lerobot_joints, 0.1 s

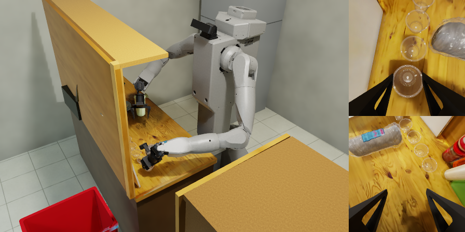R joints -12 -59 33 117 -25 -51 36, 476 -195 129, 26 47 -85, 87 -49 0, 89. L joints 29 33 -36 -80 -12 27 70, 623 145 45, 9 -52 -85, -99 -17 0, 62. Camera 1227 1330 1292, -46 -69 -56, -83 56 0
{"right_j1.pos": -12.2, "right_j2.pos": -59.2, "right_j3.pos": 32.8, "right_j4.pos": 116.6, "right_j5.pos": -25.4, "right_j6.pos": -51.0, "right_j7.pos": 35.5, "right_grip.pos": 98, "left_j1.pos": 28.5, "left_j2.pos": 32.6, "left_j3.pos": -36.3, "left_j4.pos": -80.1, "left_j5.pos": -11.6, "left_j6.pos": 26.6, "left_j7.pos": 69.8, "left_grip.pos": 69}

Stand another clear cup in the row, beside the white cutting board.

{"right_j1.pos": -12.2, "right_j2.pos": -59.2, "right_j3.pos": 32.8, "right_j4.pos": 116.6, "right_j5.pos": -25.4, "right_j6.pos": -51.0, "right_j7.pos": 35.5, "right_grip.pos": 100, "left_j1.pos": 28.4, "left_j2.pos": 32.4, "left_j3.pos": -36.5, "left_j4.pos": -79.6, "left_j5.pos": -11.8, "left_j6.pos": 26.1, "left_j7.pos": 69.3, "left_grip.pos": 63}
